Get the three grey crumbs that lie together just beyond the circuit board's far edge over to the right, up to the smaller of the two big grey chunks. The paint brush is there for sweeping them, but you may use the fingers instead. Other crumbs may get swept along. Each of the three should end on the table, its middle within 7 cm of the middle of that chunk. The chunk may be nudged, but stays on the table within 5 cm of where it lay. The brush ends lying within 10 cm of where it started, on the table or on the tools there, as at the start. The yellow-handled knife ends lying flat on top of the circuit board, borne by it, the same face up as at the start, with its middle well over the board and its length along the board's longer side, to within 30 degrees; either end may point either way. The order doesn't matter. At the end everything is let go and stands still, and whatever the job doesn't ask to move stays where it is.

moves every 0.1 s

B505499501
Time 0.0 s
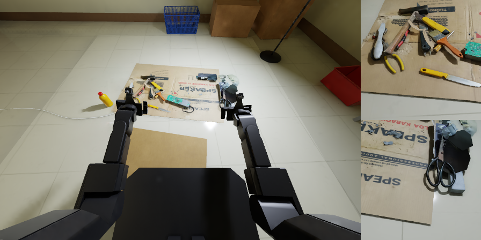C560 R570633345509556583599485499099e575607229 L434627350491550586599514503100e429606232

L501498501 B509497498
L502499501 B514496497
L501499501 B518495496
L501499501 B519494497
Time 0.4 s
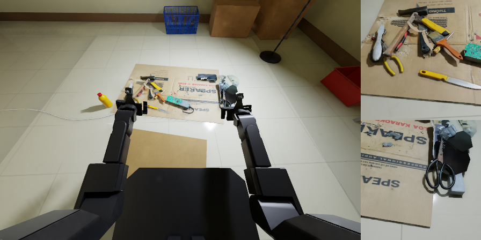C560 R568635346509556583599485499099e573609229 L433628351490550586599514503100e427608232

B520493496
B520493496
B519493496
B519493496
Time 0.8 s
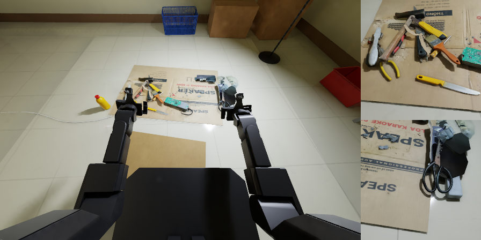C560 R578633347509556583599485499099e582607230 L442627352491550586599514503100e436606234

B519493496
B519493496
B520493496
B520493496
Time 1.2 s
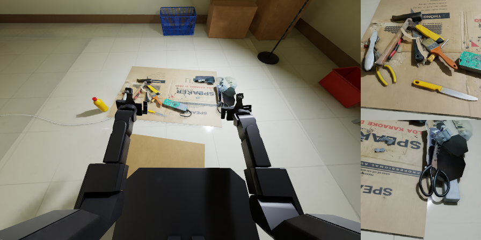C561 R574634348508556583599485500099e579607231 L438627352490550586599514503100e433607234

B520493496
B520494496
B519494496
B519494495
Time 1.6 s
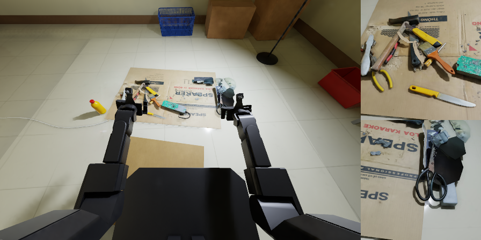C560 R573632347509556582599485498099e577606230 L438626354491550586599514502100e431606235

B519493495
B519493496
B520493496
B520493496
